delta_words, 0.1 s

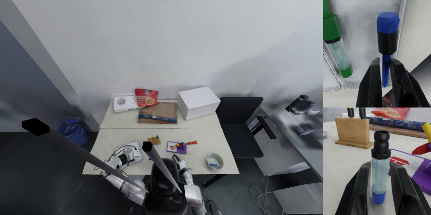R 99 974 340, -50 -2 87, 87 0 50, 17. L -255 979 305, -18 98 -11, 42 -2 -91, 7. Camera 1019, 0 75 66, 100 0 0

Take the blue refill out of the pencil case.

R down 3 near 1 tipaway 0 close 17 L right 13 up 30 away 7 tipaway 3 cw 1 tipright 4 close 7
